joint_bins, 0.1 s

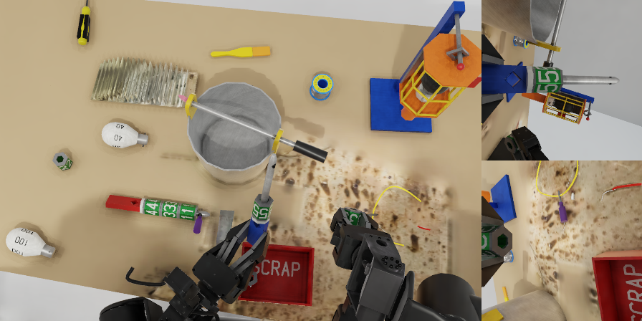R joints -41 -73 75 -146 75 0 72, 327 -175 179, 61 5 -79, 8 99 12, 32. L joints -1 43 -71 -111 25 -29 32, 288 -11 157, 83 -56 -1, -53 -79 29, 30. Camera 159 1 1087, 27 3 -96, 10 -99 0

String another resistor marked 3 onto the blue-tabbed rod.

131 134 116 127 133 124 129 0 128 128 128 128 128 128 128 0
